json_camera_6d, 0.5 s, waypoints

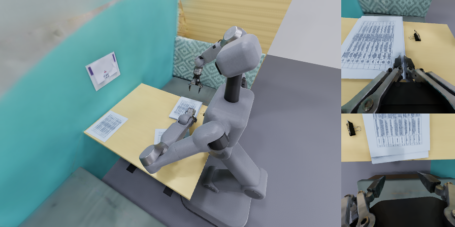R 228 -210 1475, -7 80 60, -91 -30 28, 88. L 194 37 1288, 32 -5 95, 91 30 -29, 9. Camera 991, 0 -70 -72
{"right": {"position": [0.228, -0.210, 1.475], "rotation": [-0.405, 0.523, -0.749, -0.911, -0.298, 0.285], "gripper": 0.088}, "left": {"position": [0.194, 0.037, 1.288], "rotation": [0.265, -0.954, -0.140, 0.911, 0.295, -0.288], "gripper": 0.009}}

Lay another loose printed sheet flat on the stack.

{"right": {"position": [0.229, -0.210, 1.474], "rotation": [-0.405, 0.523, -0.750, -0.911, -0.299, 0.284], "gripper": 0.088}, "left": {"position": [0.196, 0.038, 1.287], "rotation": [0.265, -0.954, -0.141, 0.909, 0.296, -0.292], "gripper": 0.000}}
